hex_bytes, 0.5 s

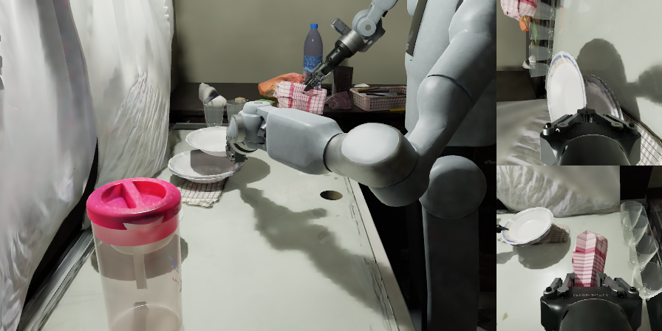R 183 368 1559, -70 70 -17, -8 15 98, 36. L -56 459 1219, -26 51 82, 15 86 -49, 3. Camera 553, 0 38 93, 100 0 0

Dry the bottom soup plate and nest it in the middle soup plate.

800800800800800800B176D38DE7838027C57F3FFF
